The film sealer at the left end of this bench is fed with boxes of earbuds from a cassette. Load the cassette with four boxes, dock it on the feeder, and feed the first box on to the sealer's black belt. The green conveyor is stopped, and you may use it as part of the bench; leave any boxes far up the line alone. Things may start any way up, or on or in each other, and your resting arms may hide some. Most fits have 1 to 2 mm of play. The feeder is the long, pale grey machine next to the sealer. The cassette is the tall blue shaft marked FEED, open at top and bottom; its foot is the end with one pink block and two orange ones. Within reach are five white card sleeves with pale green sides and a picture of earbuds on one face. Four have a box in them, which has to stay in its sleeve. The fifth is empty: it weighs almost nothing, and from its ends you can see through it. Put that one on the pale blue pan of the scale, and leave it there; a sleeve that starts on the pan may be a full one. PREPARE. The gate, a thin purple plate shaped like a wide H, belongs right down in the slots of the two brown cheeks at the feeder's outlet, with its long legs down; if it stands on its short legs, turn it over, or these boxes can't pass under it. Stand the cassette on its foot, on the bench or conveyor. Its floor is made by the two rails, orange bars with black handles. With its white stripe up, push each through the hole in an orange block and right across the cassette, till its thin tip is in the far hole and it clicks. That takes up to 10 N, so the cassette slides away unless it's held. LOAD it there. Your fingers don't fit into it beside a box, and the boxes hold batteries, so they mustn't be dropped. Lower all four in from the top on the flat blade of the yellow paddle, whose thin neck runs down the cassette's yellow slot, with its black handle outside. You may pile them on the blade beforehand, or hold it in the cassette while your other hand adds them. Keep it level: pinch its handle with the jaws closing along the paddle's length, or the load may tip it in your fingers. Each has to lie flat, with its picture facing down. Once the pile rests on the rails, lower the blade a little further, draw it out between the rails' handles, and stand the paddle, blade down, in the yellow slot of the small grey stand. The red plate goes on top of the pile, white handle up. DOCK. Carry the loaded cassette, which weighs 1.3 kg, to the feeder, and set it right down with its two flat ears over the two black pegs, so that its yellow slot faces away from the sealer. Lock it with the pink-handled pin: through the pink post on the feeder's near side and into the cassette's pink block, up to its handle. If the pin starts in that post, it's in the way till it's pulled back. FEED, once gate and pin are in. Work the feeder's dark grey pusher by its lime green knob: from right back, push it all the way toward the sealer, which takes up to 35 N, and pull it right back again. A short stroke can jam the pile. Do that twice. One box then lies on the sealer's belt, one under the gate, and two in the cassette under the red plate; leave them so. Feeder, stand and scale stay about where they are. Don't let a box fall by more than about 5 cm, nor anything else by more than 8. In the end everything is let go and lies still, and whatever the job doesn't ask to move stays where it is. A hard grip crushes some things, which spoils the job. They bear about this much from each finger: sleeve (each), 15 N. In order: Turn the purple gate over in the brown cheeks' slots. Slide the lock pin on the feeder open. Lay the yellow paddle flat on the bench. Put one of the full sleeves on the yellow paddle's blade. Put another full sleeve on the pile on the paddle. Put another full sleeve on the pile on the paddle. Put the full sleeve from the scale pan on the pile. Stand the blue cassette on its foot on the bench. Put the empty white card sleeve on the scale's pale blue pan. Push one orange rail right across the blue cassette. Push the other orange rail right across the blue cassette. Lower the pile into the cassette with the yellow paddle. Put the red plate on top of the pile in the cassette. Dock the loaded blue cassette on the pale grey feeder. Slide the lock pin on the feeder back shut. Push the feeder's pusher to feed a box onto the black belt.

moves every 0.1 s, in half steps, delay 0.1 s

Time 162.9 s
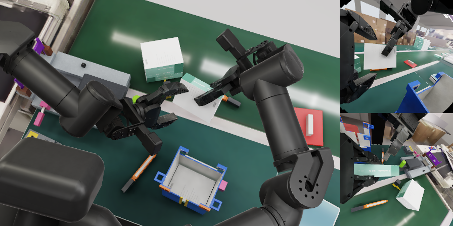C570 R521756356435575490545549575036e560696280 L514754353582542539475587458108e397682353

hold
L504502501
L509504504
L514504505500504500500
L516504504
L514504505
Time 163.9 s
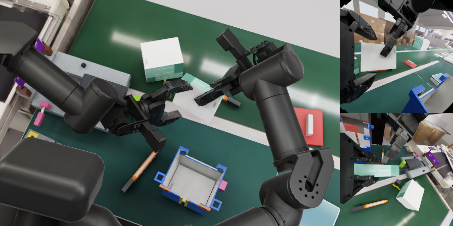C570 R521756356435575490545549575036e560696280 L517755355583542538475588459108e399683353

L514510496e501518498
L512510499e501518498
L511510501
L511510503498500501500
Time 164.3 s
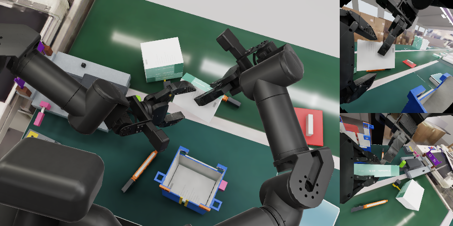C570 R521756356435575490545549575036e560696280 L520757355583542537475587458108e400686353

L514508498
L516506498
L512504497
L510502499
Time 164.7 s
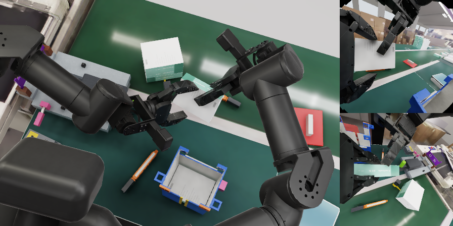C570 R521756356435575490545549575036e560696280 L521759356583542537474587458108e401687352

L513502501e501516498
L515502502e503518497
L512504505
L511504510
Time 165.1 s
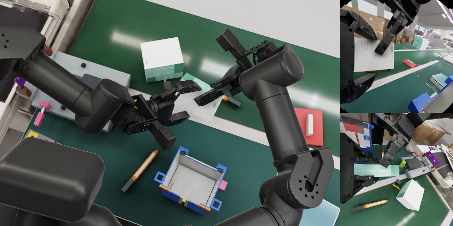C570 R521756356435575490545549575036e560696280 L523759357583542536474587457108e402689352

L516502504
L515502502
L517500502502500499500
L515500502
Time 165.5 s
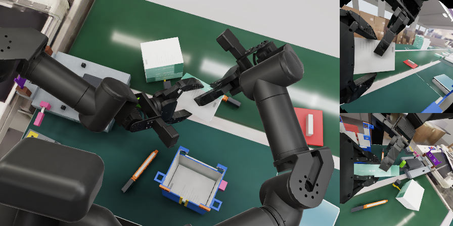C570 R521756356435575490545549575036e560696280 L525760359583542537474587458108e403690352

L508500500e499514498
Le494512500
hold
hold
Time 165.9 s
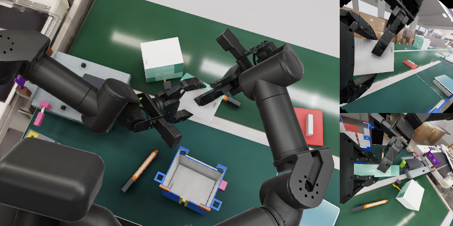C570 R521756356435575490545549575036e560696280 L527760359583542537474587458108e404691351

hold
L502498499500502500495
L502500499500502500495
L502500499499500498495
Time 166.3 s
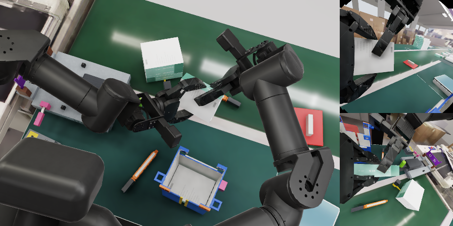C570 R521756356435575490545549575036e560696280 L527760359583542537474587458107e404691351

L500500500500500500492
L499502498500500500492
L500500500500500500492
L500500500500500500494
